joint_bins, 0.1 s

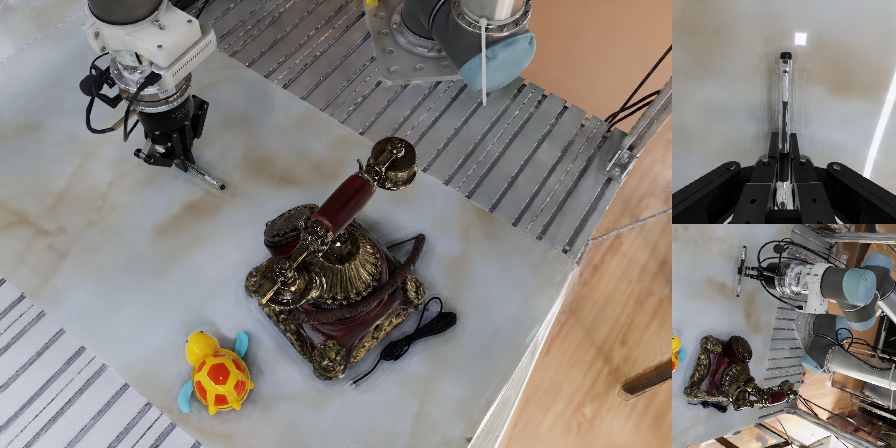R joints -29 -84 108 -113 -90 -120, 484 -138 24, -1 0 -100, 100 7 -1, 9. Camera 767 332 750, -40 -27 -87, -60 80 3

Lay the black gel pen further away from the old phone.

128 128 128 128 128 128 0
